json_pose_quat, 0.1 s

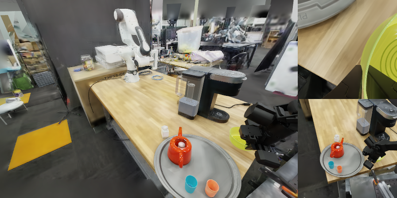R 284 132 74, 30 -1 -95, 70 -68 22, 1. Camera 154 648 528, 79 -36 -50, -43 -90 -4
{"arm": {"position": [0.284, 0.132, 0.074], "rotation": [0.064, 0.907, 0.394, 0.137], "gripper": 0.001}}

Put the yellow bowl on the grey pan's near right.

{"arm": {"position": [0.282, 0.149, 0.075], "rotation": [0.061, 0.897, 0.416, 0.139], "gripper": 0.000}}
